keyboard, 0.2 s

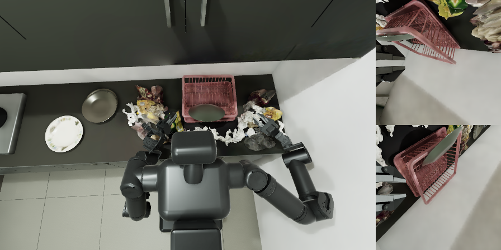R 400 1028 374, -51 34 79, 64 -46 61, 22. L -86 1039 390, 55 13 82, -22 -93 30, 12. Camera 1238, 0 95 30, 100 0 0

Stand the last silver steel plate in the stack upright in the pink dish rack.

R> x1 L> d49 f13 s14 k1 e2 l2
